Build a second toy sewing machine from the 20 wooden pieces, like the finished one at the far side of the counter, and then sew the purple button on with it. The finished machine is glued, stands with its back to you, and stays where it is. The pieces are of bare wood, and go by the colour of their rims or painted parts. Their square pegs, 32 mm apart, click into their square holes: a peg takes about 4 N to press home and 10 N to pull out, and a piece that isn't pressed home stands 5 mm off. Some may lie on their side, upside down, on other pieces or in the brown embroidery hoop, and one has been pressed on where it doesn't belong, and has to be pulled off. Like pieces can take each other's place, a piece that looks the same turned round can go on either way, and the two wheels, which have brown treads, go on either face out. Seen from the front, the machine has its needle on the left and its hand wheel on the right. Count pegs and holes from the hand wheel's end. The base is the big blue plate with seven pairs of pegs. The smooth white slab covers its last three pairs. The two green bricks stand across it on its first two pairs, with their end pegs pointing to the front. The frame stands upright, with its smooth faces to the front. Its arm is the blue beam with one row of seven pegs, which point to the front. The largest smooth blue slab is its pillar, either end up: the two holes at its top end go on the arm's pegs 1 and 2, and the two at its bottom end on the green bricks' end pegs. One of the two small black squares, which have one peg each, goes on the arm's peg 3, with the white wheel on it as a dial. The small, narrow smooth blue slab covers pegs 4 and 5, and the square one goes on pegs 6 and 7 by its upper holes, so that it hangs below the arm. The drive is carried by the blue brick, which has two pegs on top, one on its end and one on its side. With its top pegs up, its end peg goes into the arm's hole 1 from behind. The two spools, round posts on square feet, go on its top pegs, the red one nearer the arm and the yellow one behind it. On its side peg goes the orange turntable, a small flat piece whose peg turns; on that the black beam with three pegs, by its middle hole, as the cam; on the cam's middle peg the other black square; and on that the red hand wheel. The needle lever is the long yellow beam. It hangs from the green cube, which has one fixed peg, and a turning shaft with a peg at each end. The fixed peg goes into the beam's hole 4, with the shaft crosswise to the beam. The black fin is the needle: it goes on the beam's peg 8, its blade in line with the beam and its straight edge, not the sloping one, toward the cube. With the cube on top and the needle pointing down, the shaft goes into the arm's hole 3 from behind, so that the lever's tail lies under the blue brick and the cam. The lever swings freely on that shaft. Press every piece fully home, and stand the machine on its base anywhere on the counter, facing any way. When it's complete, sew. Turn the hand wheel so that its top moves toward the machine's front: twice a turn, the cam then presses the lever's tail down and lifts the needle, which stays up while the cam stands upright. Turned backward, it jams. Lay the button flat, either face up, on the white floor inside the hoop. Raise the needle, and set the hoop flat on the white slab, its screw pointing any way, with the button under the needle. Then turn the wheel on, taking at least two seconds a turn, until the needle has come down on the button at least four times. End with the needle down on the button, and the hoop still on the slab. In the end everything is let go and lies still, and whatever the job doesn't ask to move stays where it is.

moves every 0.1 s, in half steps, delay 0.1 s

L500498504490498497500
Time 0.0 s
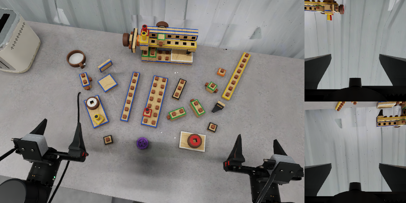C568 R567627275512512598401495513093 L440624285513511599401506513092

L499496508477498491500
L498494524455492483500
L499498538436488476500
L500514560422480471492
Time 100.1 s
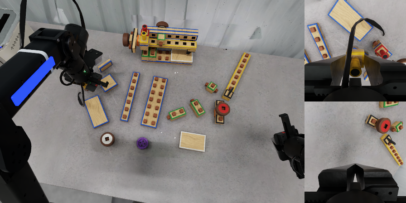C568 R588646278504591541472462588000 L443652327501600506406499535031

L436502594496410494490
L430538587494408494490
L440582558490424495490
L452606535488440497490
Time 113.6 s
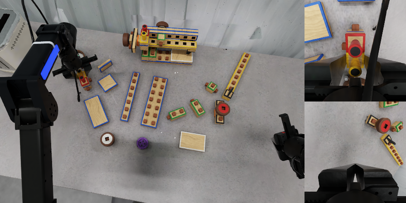C568 R588646278504591541472462588000 L426681349501600500409501459039

R477514516491508509510 L500462500
R446530528479516513530 L496418500504498500500
R424540533469526514523 L492386499508498499500
R400552531463534510540 L481364481514494497500
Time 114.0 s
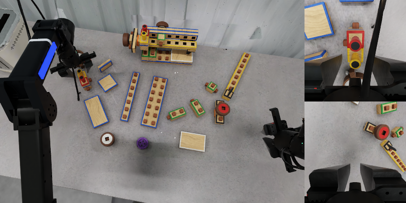C568 R581650282499594533477468592025 L426673349501600501409501459050

R391556525460538505531 L474358466518492495500
R387562512462540495540 L466368446522490495500
R388562503465540484528 L465380432526488494500
R391564489472538474515 L472404410526488494500
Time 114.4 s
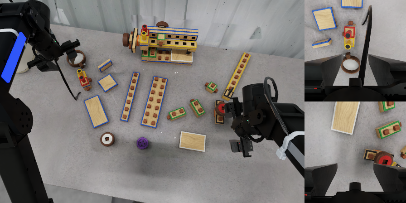C568 R558660288501599511494489599075 L421648340503599511412508454050

R395568481478536469500 L477420397528488494500
R414566474488532467500 L486454383528488494500
R434564470494528468500 L492478376528488496500
R470550476496520476500 L500510386526490498500
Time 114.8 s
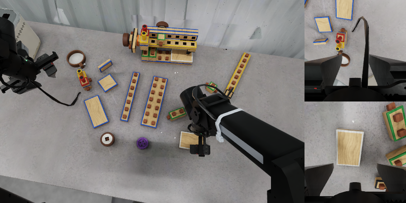C568 R537673286517599498509500600084 L417637318505597525417518448050

R497540484499512486500 L503528398526492498500
R512520493499506490500 L505538424522494499500
R512508493500504494500 L504536446518496499500
R512502493498502494500 L504526472514498501500
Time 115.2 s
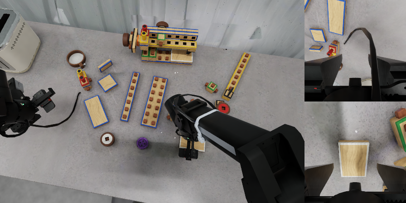C568 R534679284523597497516499599084 L418644297505593535420525445050

R510502493498502494500 L501516486512500501500
R510500493498502494500 L498502500510500501500
R511500491498502494500 L498494504506500502500
R507502491 L500490506506502502500
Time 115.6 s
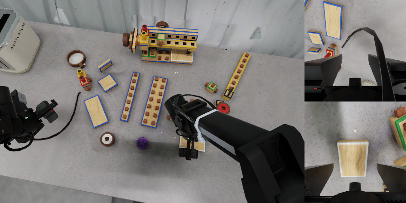C568 R534679284524597497516499599084 L418648293505592539421527445050

R506502494 L500492504
R504502496 L500492506
L500492504
L500494504
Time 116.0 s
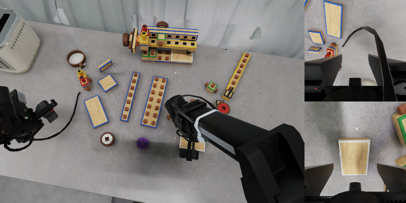C568 R535679283525597496517500599084 L418647293505592540421528446050

L500496502
hold
hold
hold
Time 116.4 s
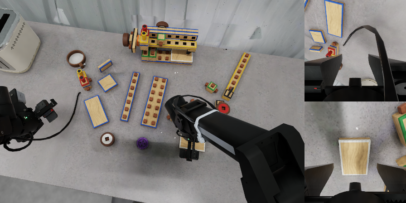C568 R535679283525597496517500599084 L418647294505591541420528447050

hold
R504512500
R506524502
R506534502
R508536505
R506530506
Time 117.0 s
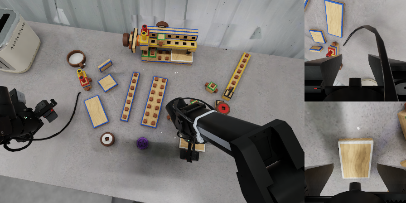C568 R536684282526596495518500598084 L418647294505591541420528447050

R504522506
R500510504502496502460
R498504504500496502460
R498500504500498502460
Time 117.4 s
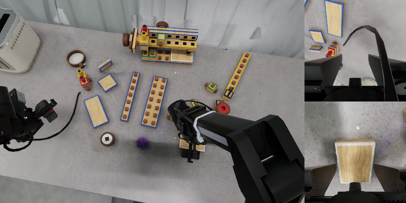C568 R538688283526597495517500598067 L418647294505591541420528447050

R496500504500498502460
R496498502500498502460
R496500502500498502460
hold
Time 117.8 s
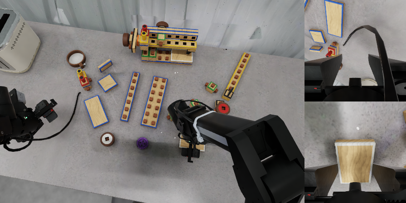C568 R537688283526597495516500599063 L418647294505591541420528447050

hold
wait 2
R498482500
R500464500
R488436527500484500490
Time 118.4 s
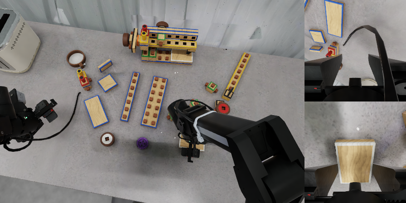C568 R537686283525597496516500599063 L418647294505591541420528447050

R474418554498470502490
R456424587498446504490
R445436602496428506490
R437458610496414504490
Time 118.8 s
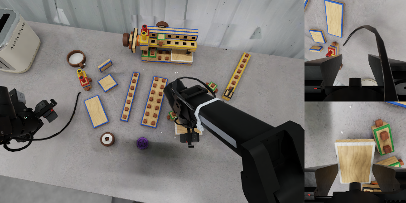C568 R530672297521598503494498600063 L418647294505591541420528447050

R435468613496408502490
R434480617500400498490
R432486619504394496490
R431506615505390492490
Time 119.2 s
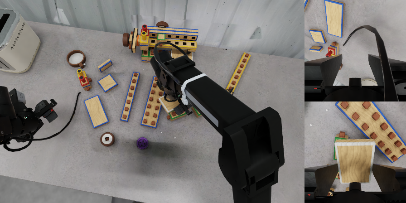C568 R517666320514598514441496581063 L418647294505591541420528447050

R433524609507388487490
R451552577503412488490
R467570550501436490490
R484560525502466494490
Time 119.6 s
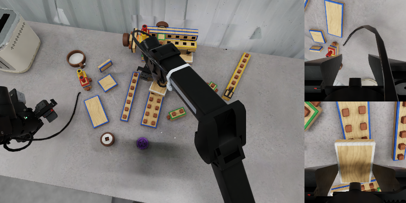C568 R507672337507597523406499533063 L418647294505591541420528447050

R491544515502486498490
R495518510
R497508508
R499502508
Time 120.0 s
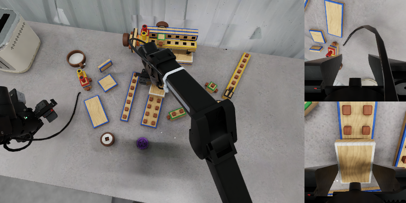C568 R506679339507597523403501523063 L418647294505591541420528447050

R499502508
R497502508
R498502506
hold
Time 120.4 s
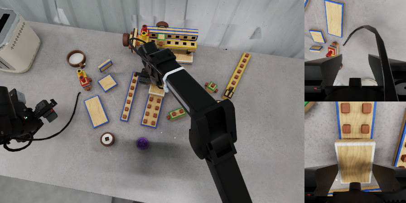C568 R505679340507597524403501523063 L418647294505591541420528447050

hold
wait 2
R502504500
R504506502500502500490
R504506502
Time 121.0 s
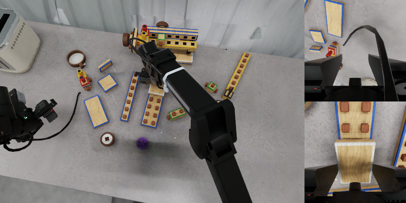C568 R505680340506597524403500524063 L418647294505591541420528447050

R502506502
R502504502
hold
hold
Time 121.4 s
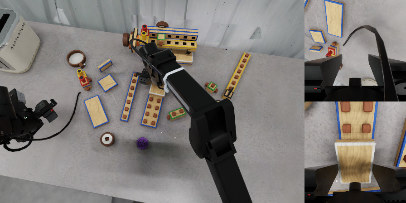C568 R506681340507597524403501524063 L418647294505591541420528447050

R500500500
hold
R500500500
R500500500
hold
R500502500
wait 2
R500504500
R500504500
R500506500
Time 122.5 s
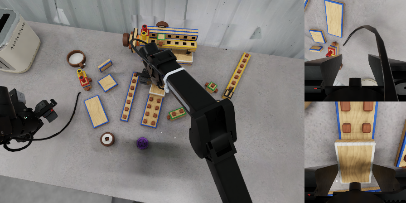C568 R506681340507597524403500524063 L418647294505591541420528447050

R500508500
R500510500
R500510500
R500510498
R502510498
R500510498
R500510498
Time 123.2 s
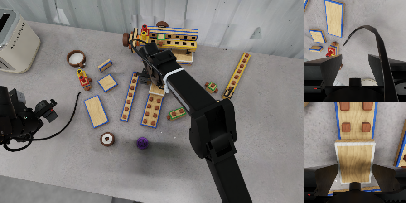C568 R506681341506597525403500524063 L418647294505591541420528447050

R502510498
R502510498
R500508500
R500496498
R502482498
R502476496
R502470498
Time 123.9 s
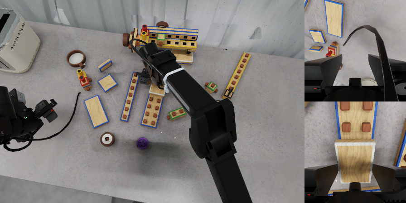C568 R506681340507597525403501524063 L418647294505591541420528447050

R500474500
R498480502
R498486502
R498490502
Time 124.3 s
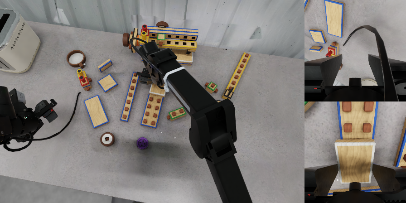C568 R506680340507597524403501524063 L418647294505591541420528447050

R498494502
R498496502
R500494502
R498492502
R500492502
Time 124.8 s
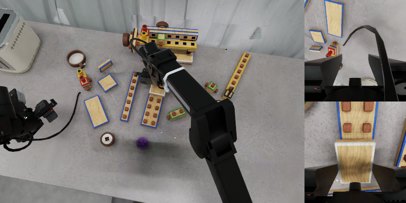C568 R506680340507597524403501524063 L418647294505591541420528447050

R500492502
R498492500
R498492500
R498492500
R498492500
R498494500
R498494500
R498494502
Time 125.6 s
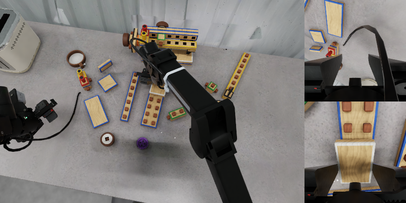C568 R506680340507597524403501524063 L418647294505591541420528447050

hold
hold
hold
hold
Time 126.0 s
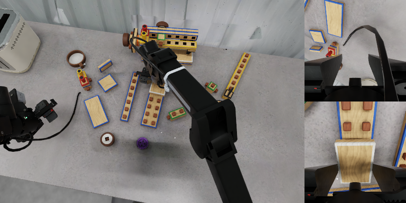C568 R506679340507597524403501524063 L418647294505591541420528447050

R498502500
R496502500
R494506500
R496512496
R500516496
R500514498
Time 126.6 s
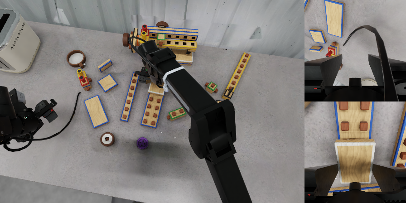C568 R505679340506597525403500524063 L418647294505591541420528447050

R500512500
R500510500
R500508500
R500508500
